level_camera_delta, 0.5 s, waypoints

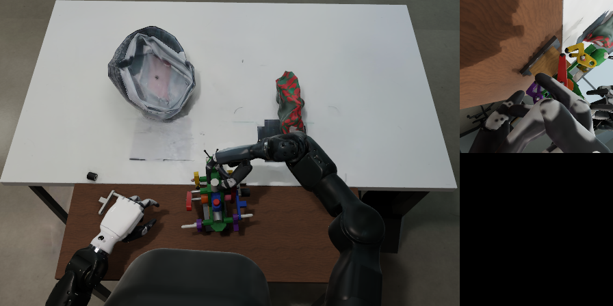R -33 927 427, -61 23 -76, -79 -3 62, 19, tips -74 91 151, -80 134 160, -83 101 130, -110 121 131, -96 103 84. L -186 1017 388, 88 46 14, 22 -64 73, 32, tips 65 96 155, 70 149 160, 74 111 130, 101 133 132, 88 112 84. Camera 1102, 1 87 49, 100 -1 0

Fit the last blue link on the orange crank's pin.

R499502500499500499481t500500500r500500500 L527489514491506457506t500501500i500499500m500500500
